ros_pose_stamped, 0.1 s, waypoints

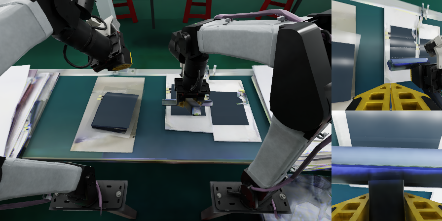R 269 -65 92, -5 3 -100, 3 -100 -4, 29. L 297 118 239, 40 -43 -81, 1 -88 47, 0. Camera -84 -1 553, 58 2 -82, 2 -100 -1
right_pose: {position: {x: 0.2686, y: -0.0652, z: 0.0919}, orientation: {x: -0.999, y: -0.014, z: 0.026, w: 0.017}}
right_gripper: {position: 0.0294}
left_pose: {position: {x: 0.2969, y: 0.1183, z: 0.2386}, orientation: {x: 0.950, y: 0.055, z: 0.195, w: 0.236}}
left_gripper: {position: 0.0000}

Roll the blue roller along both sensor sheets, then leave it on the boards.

right_pose: {position: {x: 0.2592, y: -0.0648, z: 0.0813}, orientation: {x: -0.999, y: -0.013, z: 0.035, w: 0.020}}
right_gripper: {position: 0.0000}
left_pose: {position: {x: 0.2972, y: 0.1184, z: 0.2383}, orientation: {x: 0.950, y: 0.056, z: 0.196, w: 0.238}}
